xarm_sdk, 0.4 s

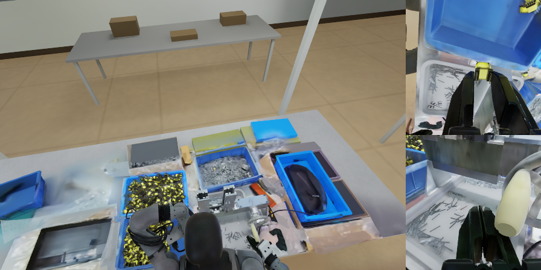R 117 -192 115, 82 54 -21, 55 -84 0, 0. L 150 78 184, 14 4 -99, 92 35 14, 17. Camera -120 5 1100, 67 -3 -74, -8 -100 -3
right.set_servo_cartesian([117.2, -191.7, 115.1, -178.8, -78.0, 32.1])
right.set_gripper_position(0)
left.set_servo_cartesian([149.9, 77.9, 184.2, 171.8, 0.6, 110.8])
left.set_gripper_position(178)

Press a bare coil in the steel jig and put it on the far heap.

right.set_servo_cartesian([117.3, -191.9, 114.9, -178.4, -78.0, 31.7])
left.set_servo_cartesian([167.9, -22.5, 198.2, 166.7, 0.1, 98.1])
left.set_gripper_position(109)
